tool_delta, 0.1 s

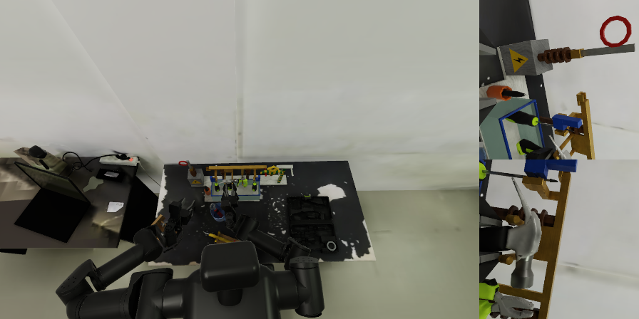R -56 1137 442, -5 3 100, 99 -16 6, 27. L -259 1100 333, 21 50 84, 97 0 -24, 45. Camera 1300, 0 89 47, 100 0 0

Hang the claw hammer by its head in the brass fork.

R496501504500500497473 L500500500500500500501
